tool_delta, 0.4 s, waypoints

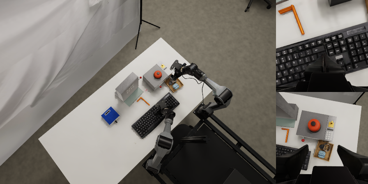R 269 1217 511, -33 91 26, 61 -1 79, 82. L 182 1400 259, -16 93 32, 90 0 43, 0. Camera 1434, -1 96 28, 100 1 0

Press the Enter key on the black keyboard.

R500500500500500500501 L510497465500499500540
